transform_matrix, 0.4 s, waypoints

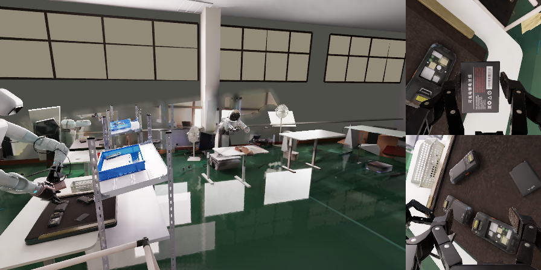R 416 -128 234, 23 74 -64, 36 -67 -65, 74. L 305 -37 196, -8 -75 -65, -74 -39 54, 52. Camera 898 -1632 938, 32 92 -21, 95 -33 0
right matrix: 0.904 0.362 0.227 0.416 0.083 -0.670 0.738 -0.128 0.420 -0.648 -0.635 0.234; gripper: 0.074
left matrix: 0.663 -0.745 -0.076 0.305 -0.529 -0.394 -0.752 -0.037 0.530 0.539 -0.655 0.196; gripper: 0.052

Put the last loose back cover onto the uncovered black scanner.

right matrix: 0.708 0.666 0.234 0.476 0.506 -0.710 0.491 -0.102 0.493 -0.229 -0.839 0.126
left matrix: 0.198 -0.979 -0.043 0.322 -0.836 -0.146 -0.529 -0.063 0.512 0.141 -0.847 0.102; gripper: 0.038
